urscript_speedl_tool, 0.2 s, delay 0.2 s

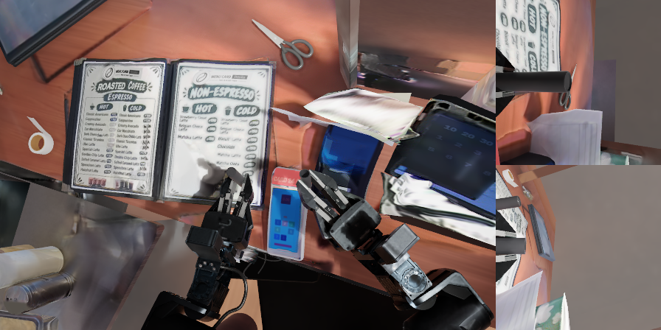R -64 704 30, -68 -5 73, 68 30 66, 17. L -200 779 37, 17 34 92, 98 0 -19, 18. Camera 871, -23 97 9, 97 23 0

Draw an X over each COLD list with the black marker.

speedl(in_tool([0.000, 0.000, 0.000, 0.00, 0.00, 0.00]), a=5) # right
rq_move(254) # right
speedl(in_tool([-0.001, -0.003, 0.007, 0.00, 0.00, 0.00]), a=5) # left
rq_move(255) # left
